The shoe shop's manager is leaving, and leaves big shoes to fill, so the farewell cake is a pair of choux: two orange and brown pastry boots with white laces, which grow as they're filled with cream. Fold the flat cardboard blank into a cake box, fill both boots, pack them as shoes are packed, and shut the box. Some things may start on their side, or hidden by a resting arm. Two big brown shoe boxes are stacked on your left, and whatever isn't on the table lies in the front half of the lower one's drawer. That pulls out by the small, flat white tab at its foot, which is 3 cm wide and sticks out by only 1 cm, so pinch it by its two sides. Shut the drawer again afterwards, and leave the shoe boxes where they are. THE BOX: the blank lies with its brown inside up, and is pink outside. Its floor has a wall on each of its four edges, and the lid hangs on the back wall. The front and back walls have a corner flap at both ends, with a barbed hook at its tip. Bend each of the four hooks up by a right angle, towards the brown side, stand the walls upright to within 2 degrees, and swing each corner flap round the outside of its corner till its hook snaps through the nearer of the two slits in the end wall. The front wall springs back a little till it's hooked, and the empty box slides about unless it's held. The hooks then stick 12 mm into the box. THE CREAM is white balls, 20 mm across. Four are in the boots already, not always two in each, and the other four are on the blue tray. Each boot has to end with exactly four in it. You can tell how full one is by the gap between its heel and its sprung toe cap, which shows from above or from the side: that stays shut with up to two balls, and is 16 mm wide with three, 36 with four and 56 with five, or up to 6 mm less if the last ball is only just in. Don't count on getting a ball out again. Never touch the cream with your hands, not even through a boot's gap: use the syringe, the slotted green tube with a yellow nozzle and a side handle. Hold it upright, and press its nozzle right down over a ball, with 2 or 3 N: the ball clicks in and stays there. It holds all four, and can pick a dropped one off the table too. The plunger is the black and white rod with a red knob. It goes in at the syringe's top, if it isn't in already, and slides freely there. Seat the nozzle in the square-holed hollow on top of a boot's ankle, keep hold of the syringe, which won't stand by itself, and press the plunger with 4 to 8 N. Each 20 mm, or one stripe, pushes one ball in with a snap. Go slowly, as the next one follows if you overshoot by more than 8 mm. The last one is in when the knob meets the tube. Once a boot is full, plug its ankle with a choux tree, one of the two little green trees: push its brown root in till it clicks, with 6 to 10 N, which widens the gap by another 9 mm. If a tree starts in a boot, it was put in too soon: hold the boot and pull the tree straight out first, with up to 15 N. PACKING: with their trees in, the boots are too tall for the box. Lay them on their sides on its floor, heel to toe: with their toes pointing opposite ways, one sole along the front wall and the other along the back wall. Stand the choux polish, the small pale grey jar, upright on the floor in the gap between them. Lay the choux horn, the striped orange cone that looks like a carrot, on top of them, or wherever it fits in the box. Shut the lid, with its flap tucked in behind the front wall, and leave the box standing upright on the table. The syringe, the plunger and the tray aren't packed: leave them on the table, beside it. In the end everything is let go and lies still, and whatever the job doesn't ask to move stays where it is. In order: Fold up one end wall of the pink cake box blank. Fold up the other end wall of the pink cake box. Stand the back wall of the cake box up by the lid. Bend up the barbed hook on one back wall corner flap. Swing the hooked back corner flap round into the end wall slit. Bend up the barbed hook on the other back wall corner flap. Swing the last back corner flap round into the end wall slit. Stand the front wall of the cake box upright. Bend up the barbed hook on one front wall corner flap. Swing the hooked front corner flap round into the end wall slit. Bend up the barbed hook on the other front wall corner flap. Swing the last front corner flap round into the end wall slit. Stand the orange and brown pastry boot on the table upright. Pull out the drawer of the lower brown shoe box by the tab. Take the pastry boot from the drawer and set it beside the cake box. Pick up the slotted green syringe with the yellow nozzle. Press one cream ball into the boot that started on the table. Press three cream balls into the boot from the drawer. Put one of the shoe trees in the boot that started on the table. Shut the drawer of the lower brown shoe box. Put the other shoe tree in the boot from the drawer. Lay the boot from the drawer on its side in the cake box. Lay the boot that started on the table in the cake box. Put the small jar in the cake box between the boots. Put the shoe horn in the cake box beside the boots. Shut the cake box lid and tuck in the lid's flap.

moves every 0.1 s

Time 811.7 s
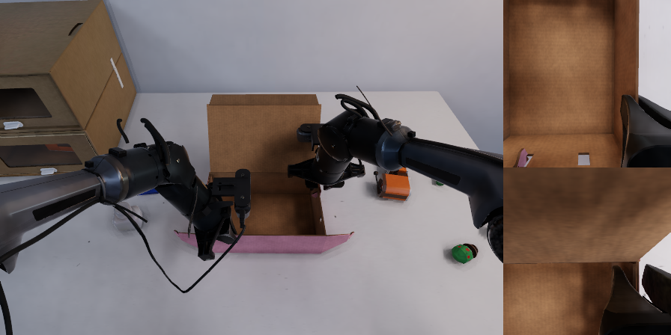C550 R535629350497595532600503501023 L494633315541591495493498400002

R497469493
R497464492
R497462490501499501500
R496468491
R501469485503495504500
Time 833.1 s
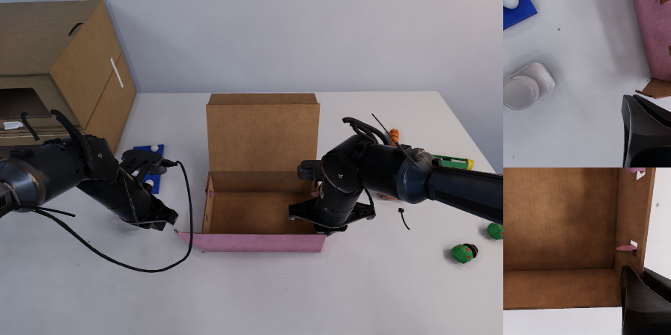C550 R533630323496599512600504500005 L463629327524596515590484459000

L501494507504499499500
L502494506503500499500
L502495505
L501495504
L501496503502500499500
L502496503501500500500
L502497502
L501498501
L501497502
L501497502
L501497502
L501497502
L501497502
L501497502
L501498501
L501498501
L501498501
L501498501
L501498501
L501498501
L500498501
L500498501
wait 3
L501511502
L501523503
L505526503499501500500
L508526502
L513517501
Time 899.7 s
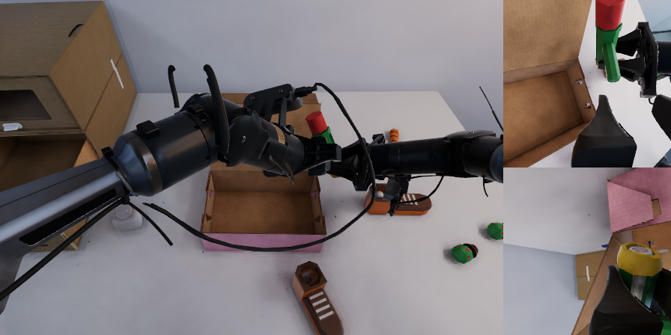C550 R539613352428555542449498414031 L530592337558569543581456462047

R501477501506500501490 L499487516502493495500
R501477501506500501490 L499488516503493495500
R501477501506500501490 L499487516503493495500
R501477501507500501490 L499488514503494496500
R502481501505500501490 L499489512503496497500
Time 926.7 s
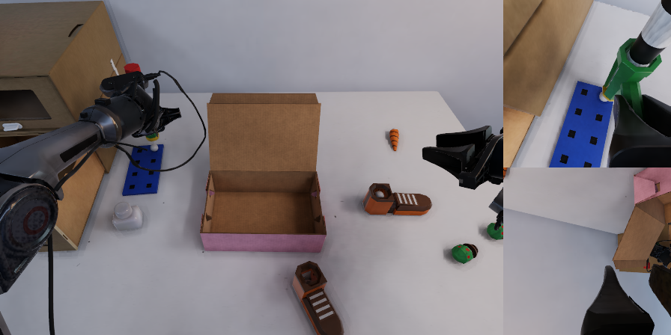C550 R574590338446547570422503437037 L442616391475570567595503532017

L496501501
L495501501
L495500501
L496500501
L497500501
L498500500
L498501500
L498501500
L497501500
L497501500
L497501500
L498501500
L498500500
L498501500
L497507500
L496512500
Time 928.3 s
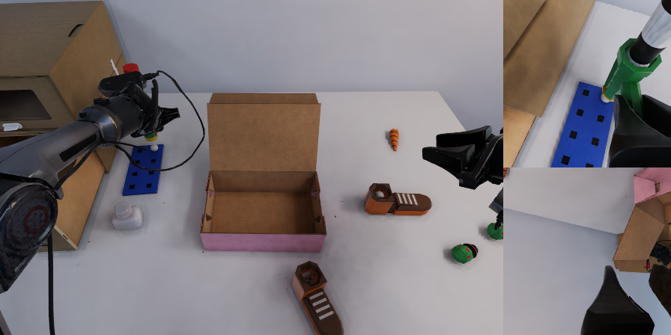C550 R574590338446547570422503437037 L442617392475570567595503533017

L497518500
L497521500
L499519500
L499515500
L499519498498500500490
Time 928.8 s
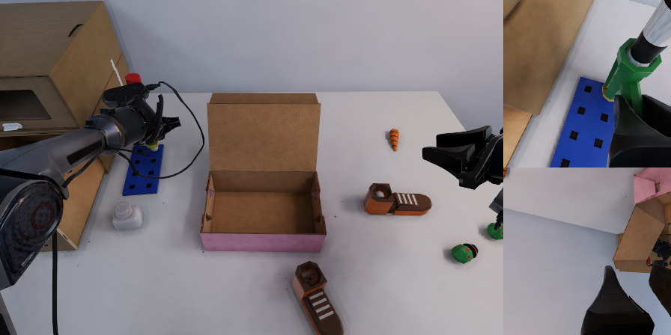C550 R574590338446547570422503437037 L441622392475570567594503533017

L498525495496499500490
L497534492493499500490
L497540489491498500490
L497537488491498500490
L497530489492498500490
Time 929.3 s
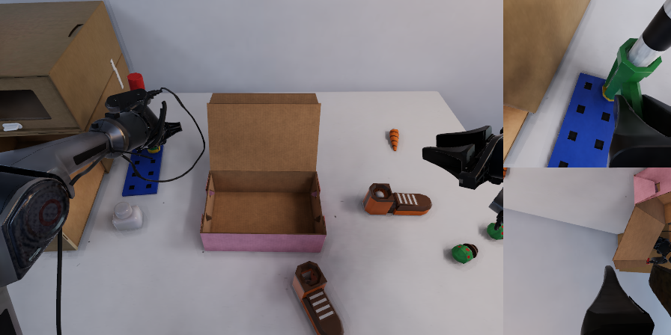C550 R574590338446547570422503437037 L441626391474571566594503533017

L498514494496500500490
L498498498501501500490
L499492498
L500486499501500500490
L500478499502500500490
L499471500
L499465501503500499490
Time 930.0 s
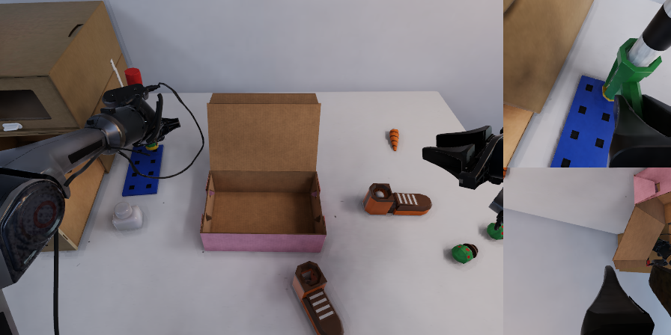C550 R574590338446547570422503437037 L440622391474571566594503534017

L500463500
L500473499
L499483499
L499491499
L500493500
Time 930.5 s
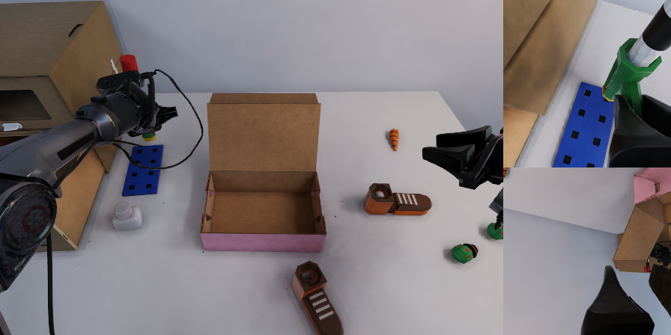C550 R574590338446547570422503437037 L441616391475571566594502533017

L500493500
L500492500
L500493500
L500493500
L500492500
L500493500
L500493500
L500492500
L500492500
L500493500
L500492500
L500492500
L500492500
L500492500
L500493500
L500493500
L500495500
L500497501
L500497501
L500497500
L500498500
L500498500
L500498500
L500498500
L500498500
L504485492503502500490
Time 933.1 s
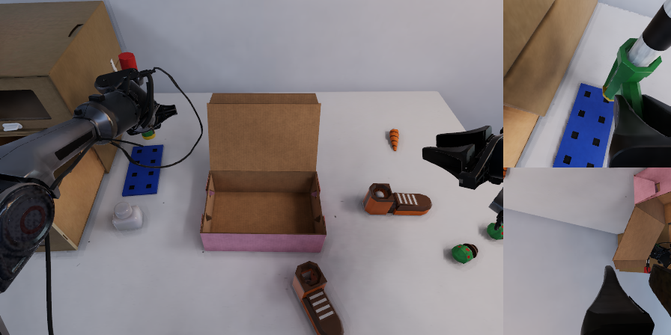C550 R574590338446547570422503437037 L440614391475570567594502533017

L508473485504504499490
L512465479505506499490
L511476485504506499490
L513478484504506499490
L514477482504506499490
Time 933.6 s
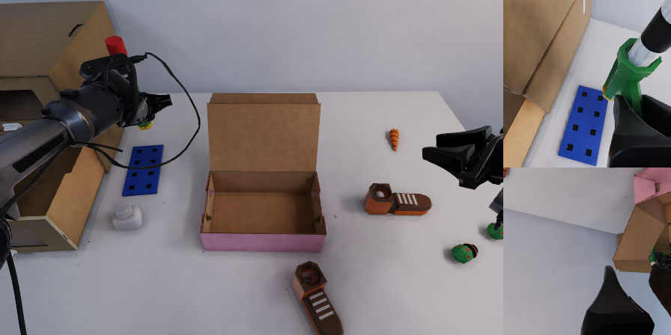C550 R574590338446547570422503437037 L443601384479566572596499529017

L516471478504507499490
L514478485504506499490
L513478484503506499490
L513478481503506499490
L515473477504507499490
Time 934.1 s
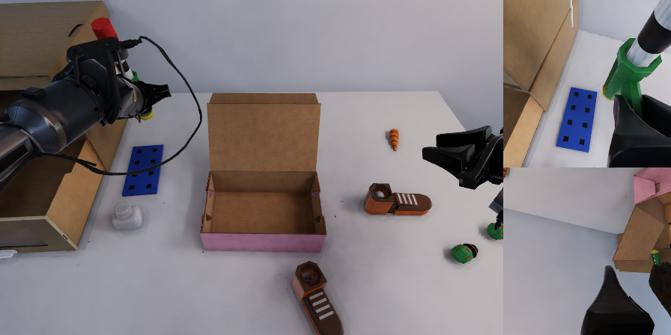C550 R574590338446547570422503437037 L448588377486561578598495522017

L512480483503505499490
L515482483502507500490
L519482481502509500490
L520483481502509500490
L527484481501512500490
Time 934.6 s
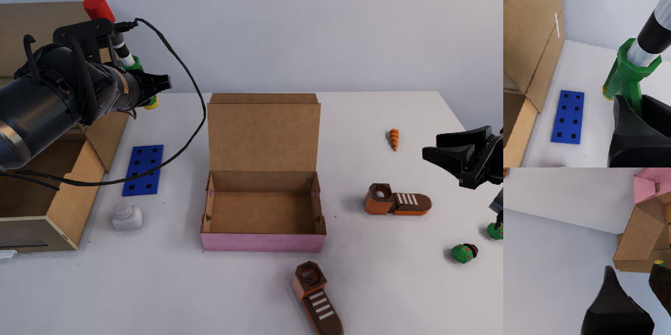C550 R574590338446547570422503437037 L455576369494556582599493511017

L533487481501515501490
L528493485500513502490
L532498488499514502490
L538502488498516503490
L535504490498515502490
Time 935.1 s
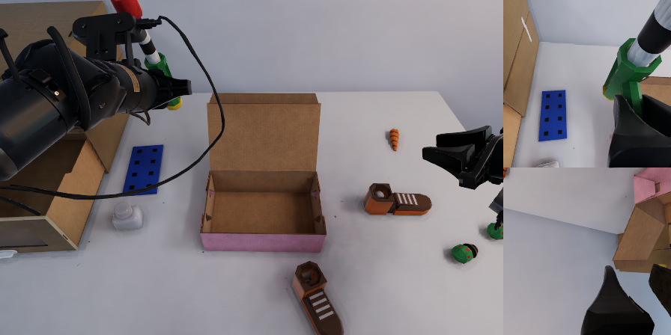C550 R574590338446547570422503437037 L468573362509557582600495492017

L537502490499517502490
L540501489500518502490
L537499491500516502490
L540498491501517501490
L543497491501518501490
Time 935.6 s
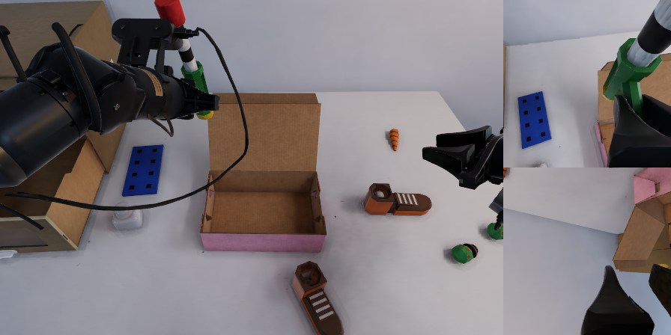C550 R574590338446547570422503437037 L483574356525559577596499470017

L538499493500516501490
L541501493500517501490
L544504492499518502490
L539505493499516502490
L540505491499517502490
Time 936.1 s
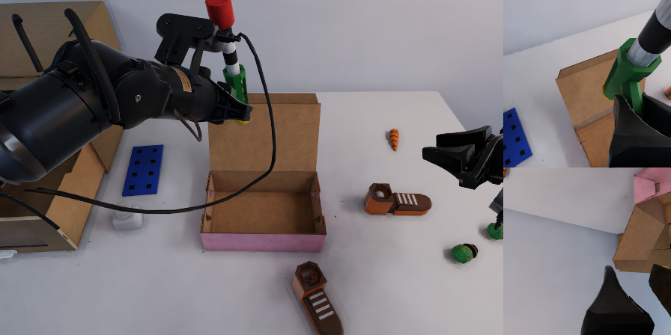C550 R574590338446547570422503437037 L498573350540560569586501449017

L543505490498518502490
L539505492498516502490
L541505491498517502490
L543505490498518503490
L538505491499516502490
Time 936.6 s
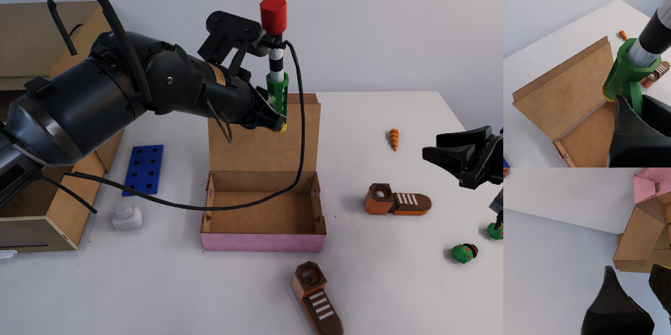C550 R574590338446547570422503437037 L513573344553563557572502430017

L540505490499516502490
L543505489498517502490
L538505490498515502490
L539509491498516502490
L542512492498517502490
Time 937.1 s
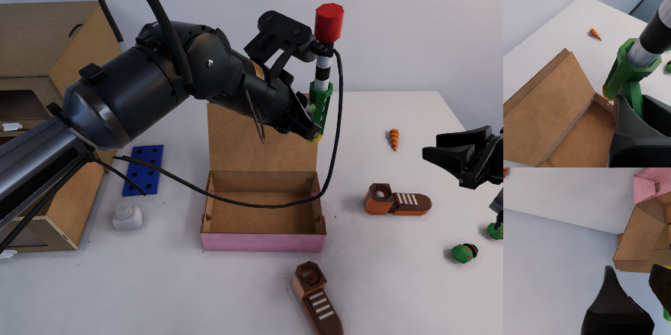C550 R574590338446547570422503437037 L527574339562566544555504417017

L537512493498514501490
L538518495498513501490
L539522498498512501490
L537522499498511501490
L536527501498510501490
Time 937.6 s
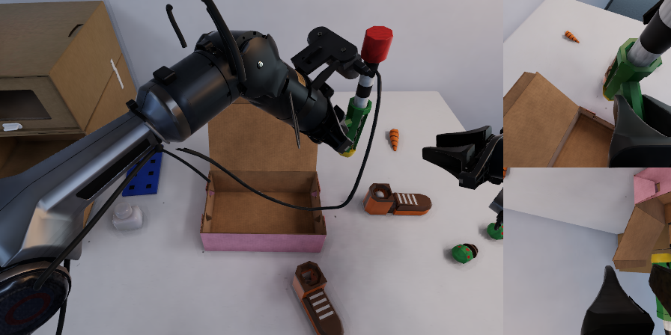C550 R574590338446547570422503437037 L541581337566568532540504408017

L536530503498509500490
L537533505498508500490
L537535506498508499490
L537534506498508499490
L535532506499507499490
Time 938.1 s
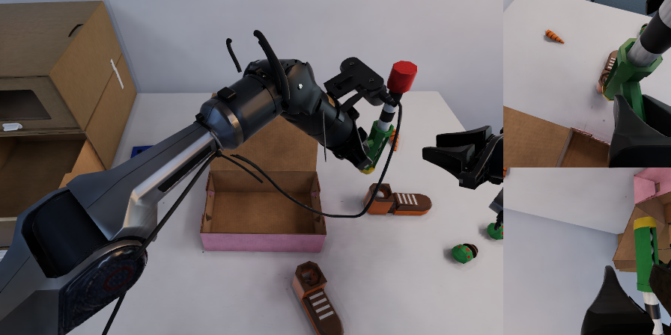C550 R574590338446547570422503437037 L553594339568570523529502404017

L527523504499505499490
L523520502499505499490
L521518501498504499490
L520517501498504499490
L518517499498504499490
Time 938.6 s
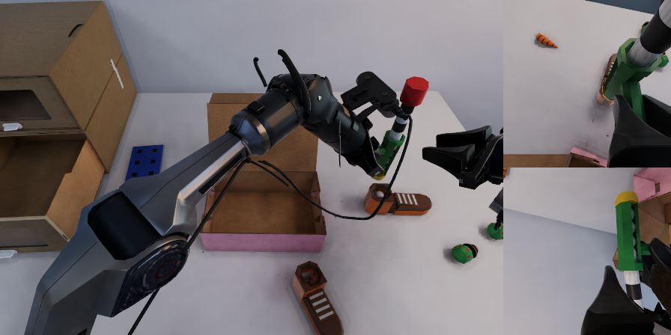C550 R574590338446547570422503437037 L560601341569569519525502403017

L516515498498503499490
L514512498498503499490
L513510498
L512510497
L511510497498502499490
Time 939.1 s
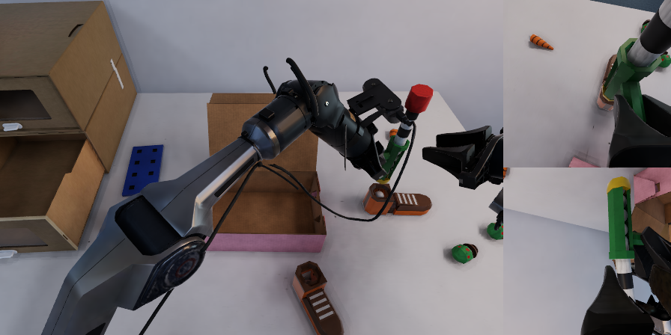C550 R574590338446547570422503437037 L563605342570570517522502402017

L512510497
L510508497
L507506496
L506505495
L505504496
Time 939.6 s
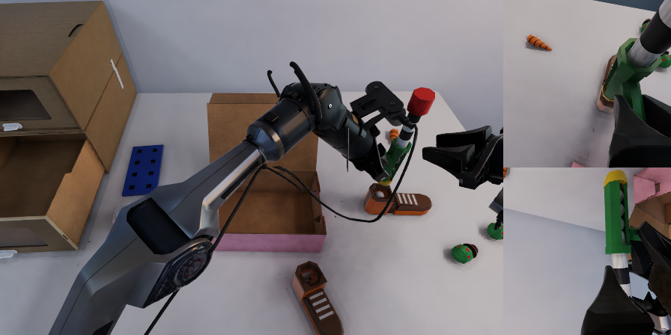C550 R574590338446547570422503437037 L565606342570570516521502402017

L505504496
L506504496
L505505496
L505504496
L505505496
L505504496
L505504496
L505504496
L505505496
L505505496
L505504496
L505504496
L505504496
L505505496
L505505496
L505504496
L504505497
L504505497
L504505498
L504505498
L504504497
L504504498
L504504498
L504504498
L504504498
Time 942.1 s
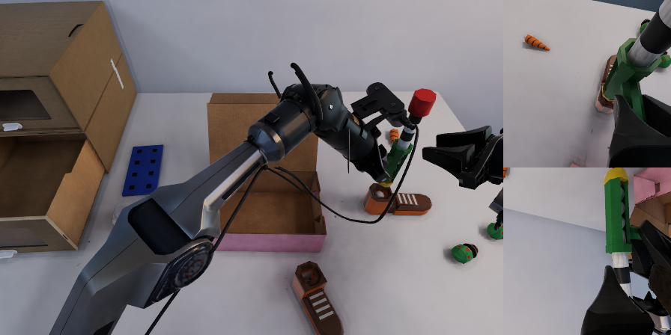C550 R574590338446547570422503437037 L565607342570570515520501402017

L503503498
L504503498
L504503498
L503503498
L503503498
L504503498
L504503498
L503503498
L504509497
L504514496
L504516496
L504507497
L504502498
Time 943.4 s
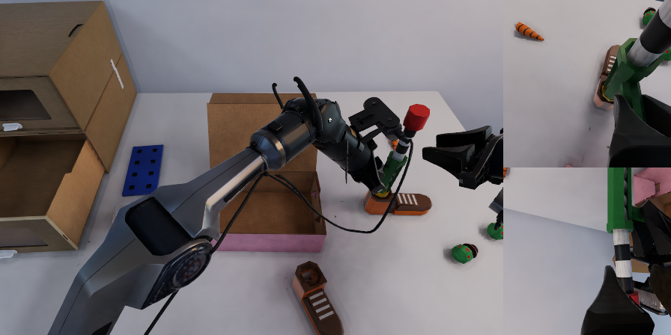C550 R574590338446547570422503437037 L565614341569571514520499402017

L504500499
L504502499
L504501499
L503503499
L502506498
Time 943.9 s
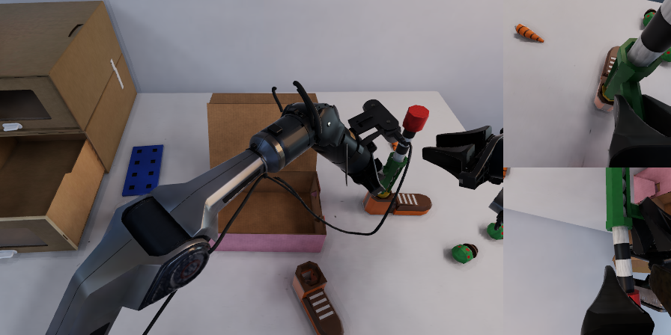C550 R574590338446547570422503437037 L565614341570570514520500402017

L502505499
L502504499
L502504499
L502504499
L502504499
L502504499
L502504499
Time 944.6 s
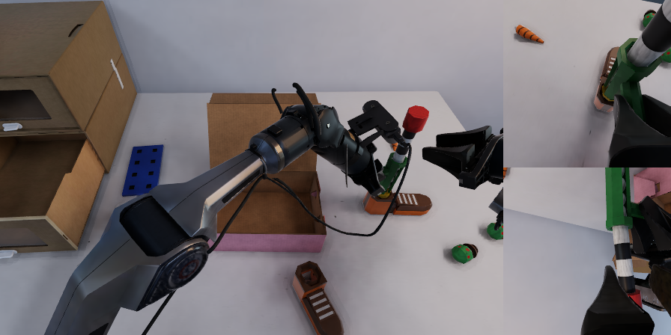C550 R574590338446547570422503437037 L566614341571569515520500402017

L501504499
L501504499
L501503498
L500503498
L500503498
L500504498
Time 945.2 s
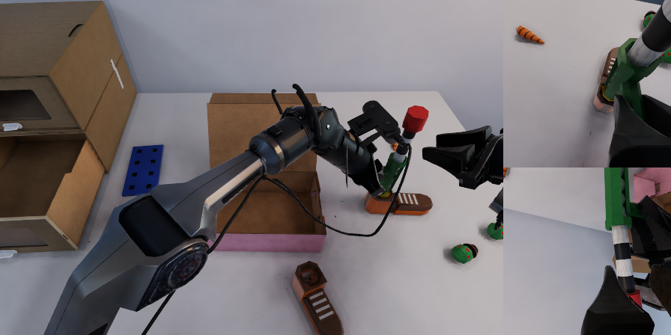C550 R574590338446547570422503437037 L566615341571569515521500402017

L500503498
R493504506 L500502499
R488508512 L500501500
R487509514
R490507514
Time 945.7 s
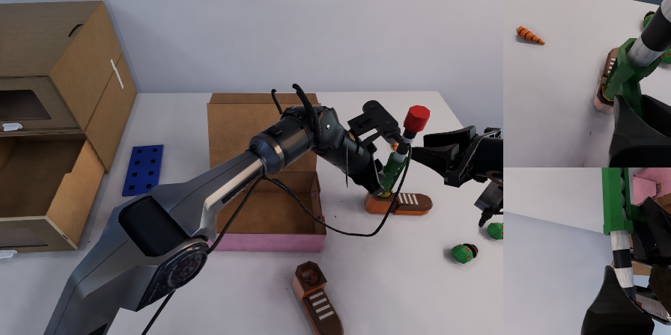C550 R570592341445548569423502437037 L566614341571569515521501402017

R492505512
R494504511
R495503509
R496502508
R496501508
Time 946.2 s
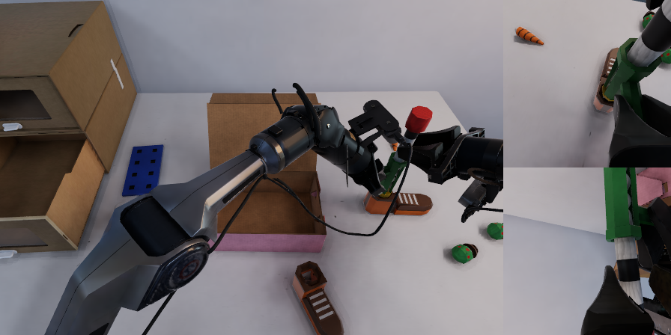C550 R567595344445548569422502437037 L566614341571569515520500402017

R496501508
R496501509
R498499507
R500498505
R500497504
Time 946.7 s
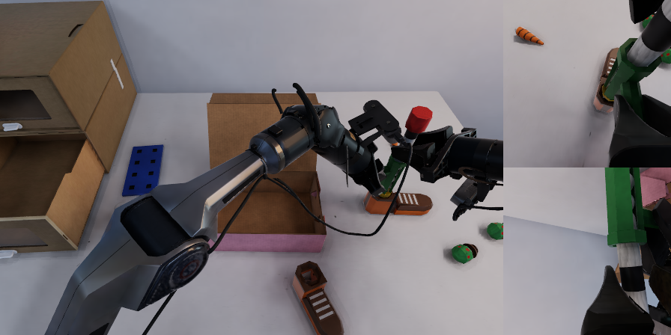C550 R566596346446548569422501437037 L566614341571569515520500402017

R500496503
R501496503
R501496503
R501496503
R501496503
R501496503
R501497502
R501498502
R501499501
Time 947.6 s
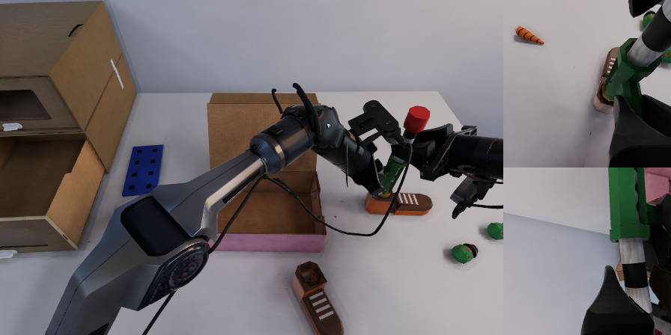C550 R566595346446548569422502437037 L566614341571569515520500402017

hold
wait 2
R500500500501500501472
R500500500501500501472
R502513499497500500486
R502527496493500499490
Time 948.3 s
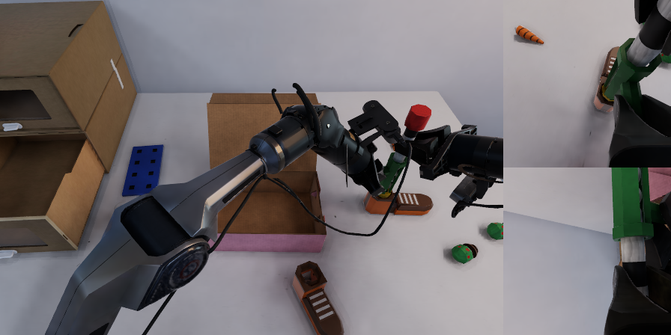C550 R566596347446547570422502437019 L566615341571569515520500402017

R502535494491500498490
R503542492490500498490
R502536492491500498490
R501529492493499498490
R502528492494500498490
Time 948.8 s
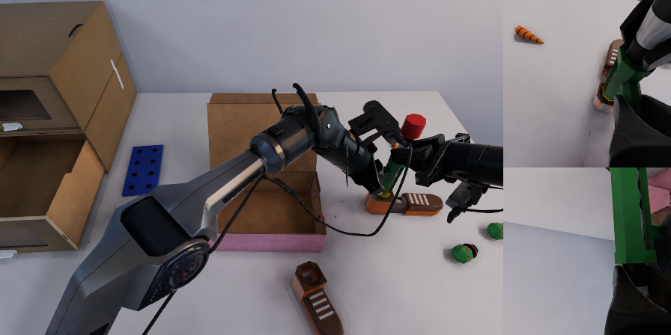C550 R566601347446549568422501437019 L566615341571569515520500402017

R500515496499500500490
R498502499504501502490
R498500499
R500498498
R500499498
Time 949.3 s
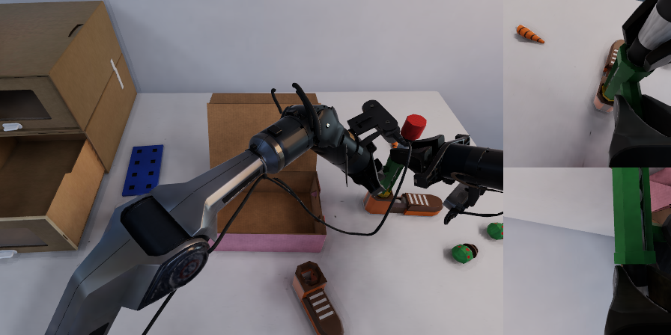C550 R566601347446546570422502438019 L566614341571569515521500402017

hold
R500499498
R500499498
hold
hold
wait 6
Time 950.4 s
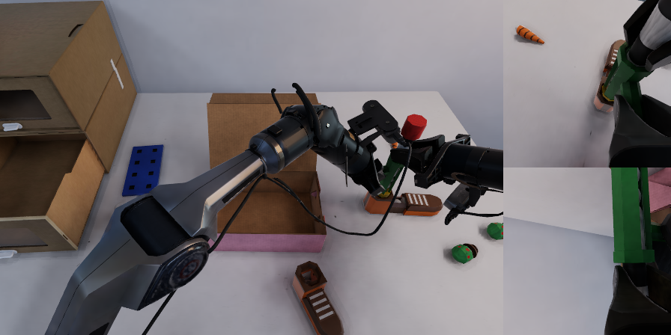C550 R566600347446547570422502438019 L566615341571569515520500402017

hold
hold
R500500500500500500519
R500500500500500500519
R508493490500500500512
R516486481
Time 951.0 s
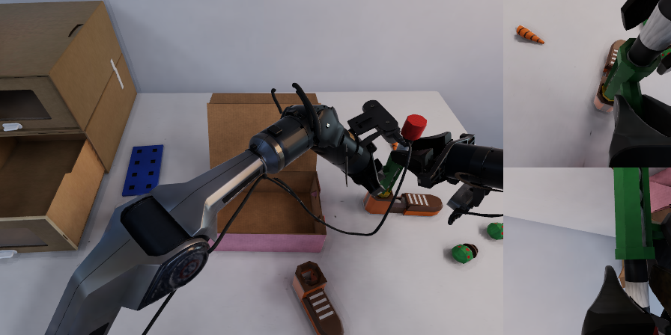C550 R568599346447547571421504439036 L566615341571569515520500402017

R517479472
R513477467
R506484475
R497489476498499500500 L500485499
R491492474498500499500 L498471498501499500490
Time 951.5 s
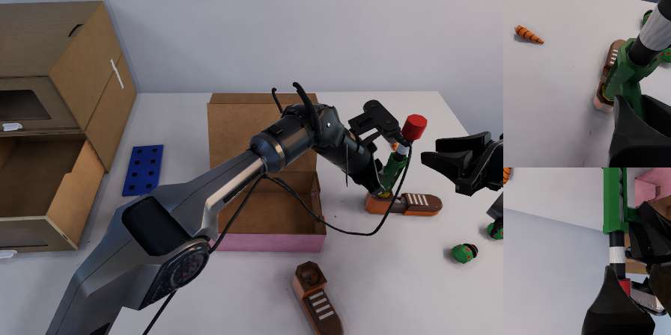C550 R573590336448547572420505440036 L566614341570570514520500402017

R490492473499501499500 L489464491500498500490
R490493475499501499500 L480460486501496499490
R491495479 L478461486502496498490
R492496480500501500500 L476459486503495497490
R492496479500502499500 L474459486503494497490
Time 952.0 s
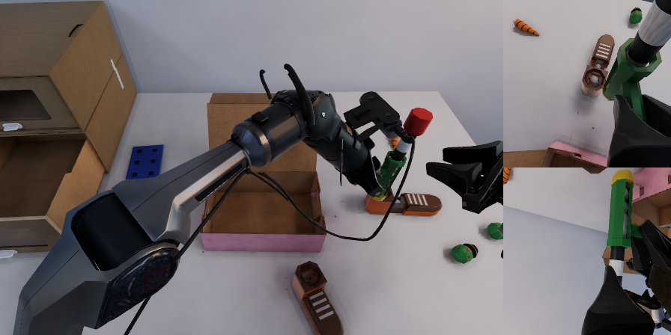C550 R570586327452548574419508442036 L558605333567573514522498402017

R492495480501502499500 L474461486503494497490
R492495480501502498463 L473463484503494497490
R492495479502502497463 L472464483503493496490
R493496481501502498479 L475468485503494496490
R492495480503503497500 L474470483503493495490
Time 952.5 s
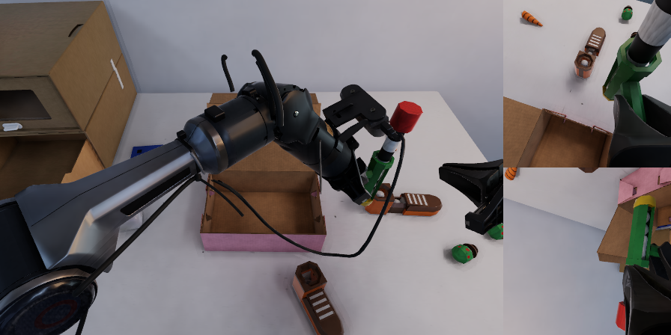C550 R567583319458547578417515446000 L547596324566573517527498404017

R492495479504503495500 L473472481504493494490
R493496482504503496500 L477476485504493494490
R493496483504503495500 L477479484505493493490
R492494482504503495500 L474482481505492492490
R494496487503503496500 L479484486505493493490
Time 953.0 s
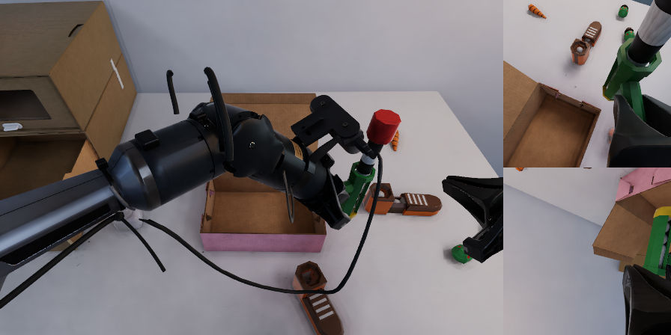C550 R563579310465544583417526451000 L537592314566571523534499406017

R493495487503502497500 L479484485505493492490
R492495487502501497500 L476484482506492491490
R493496489 L480485486505493492490
R491495489501499498500 L479485485505493492490
R489491489501498498500 L476485482505493491490
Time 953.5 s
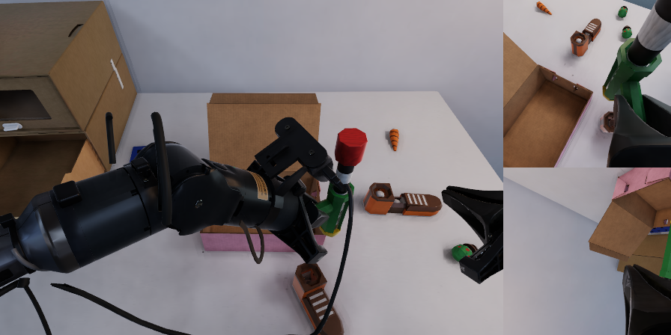C550 R560577305467543584418531452000 L528591305568567530541499409017

R491491492501498498500 L480486486505494492490
R491490493501497499500 L479486484505493491490
R489489492500495499500 L477486481506492491490
R489490493500495499500 L481486486505493492490
R485490492498493500500 L486492489504494493490
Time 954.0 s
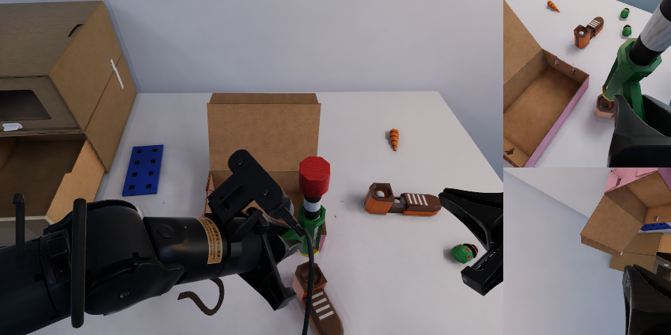C550 R556574301464543583421532448000 L518590296568563538548500412017

R482489492496491501500 L489498489503494494490
R481487494495489502500 L499511494501495498490
R482488497494489503500 L509521501500495501490
R487493499494491502500 L512516505
R486495499493491502500 L517521507499498502490
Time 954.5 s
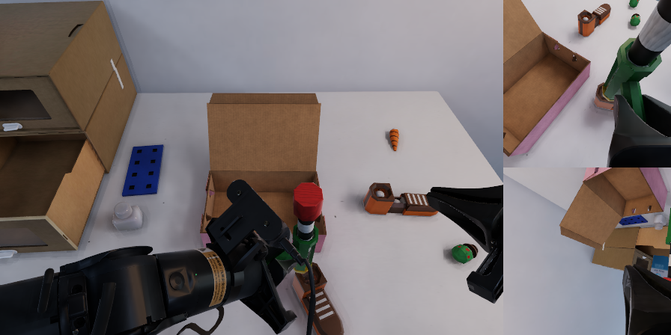C550 R549569298452546575428528437000 L518599294564565541554501416017

R485495500493490502500 L521524509498499503490
R485494500492490502500 L524528510497500505490
R489496501494493502500 L520515509
R486495500493491501500 L514501507
R481493500492488501500 L510491506502500496490
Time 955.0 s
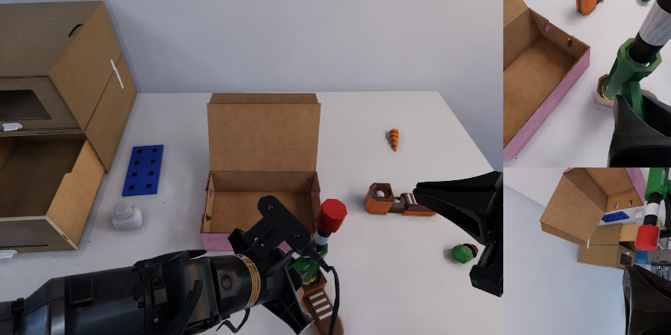C550 R544565298443550565436522427000 L522611295557573538554502416017

R485495501493491501500 L508489506502500495490
R486495501494492501500 L508489505502500495490
R486496501494492500500 L507490505502500496490
R485495501494492500500 L507490505502500496490
R490498501495494500500 L507490505502500496490
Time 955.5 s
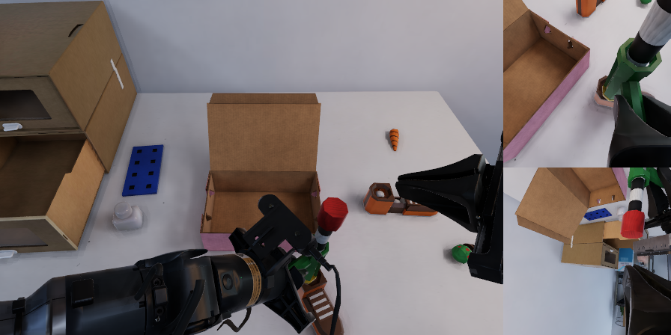C550 R538562298436553555444516419000 L523610296557573538554501416017

R491499501496495500500 L506490505502500496490
R491499501496495500500 L506490505502500496490
R490498501496495500500 L506490505502500496490
R490498502496495499500 L506490505502500496490
R490499501496495499500 L507490505502500496490
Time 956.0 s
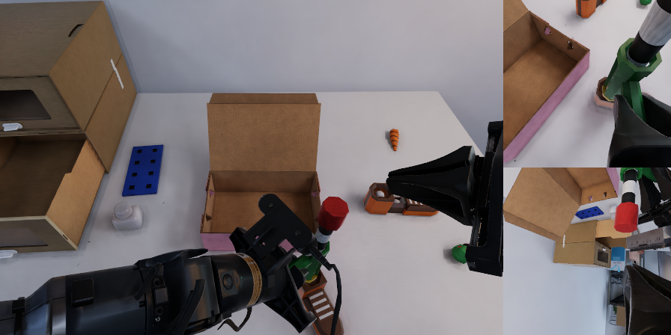C550 R535560298433554550449514415000 L523610296558572538554501416017

R491499501496496499500 L506491504502500496490
R493500501496498499500 L503494504
R495501501497499499500 L502496503
R496502501497499499500 L501497503
R496502502497500499500 L501497503
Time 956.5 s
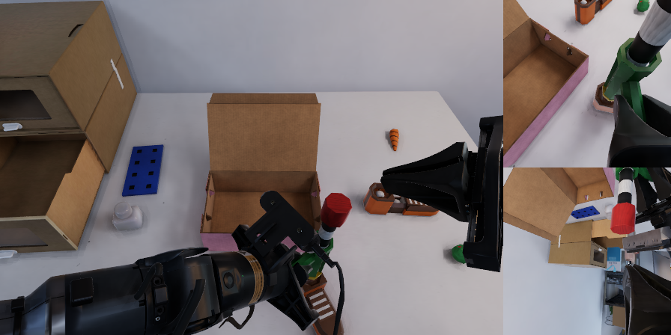C550 R534560298431555547451513414000 L524608296559570539554501416017

R497501501 L501497502
R498500500 L501497503
L501497503
L501498502
L501497502
